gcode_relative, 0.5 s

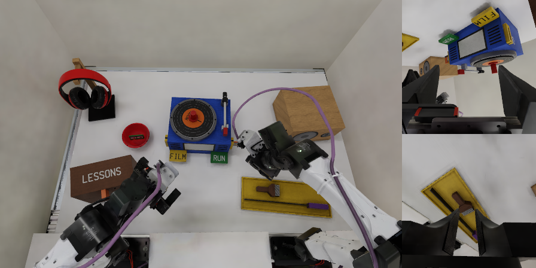R 244 -179 128, 22 19 -96, 80 -60 6, 27. L 190 148 195, 66 -49 -57, 67 73 14, 87. Camera 35 49 887, 41 -2 -91, -1 -100 2

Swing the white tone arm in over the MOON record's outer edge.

T1 G91 G1 X53.3 Y46.2 Z27.6 A12.0 B-11.4 C-30.0 S3.0
T2 G91 G1 X0.0 Y0.0 Z0.0 A0.0 B0.0 C0.0 S88.6
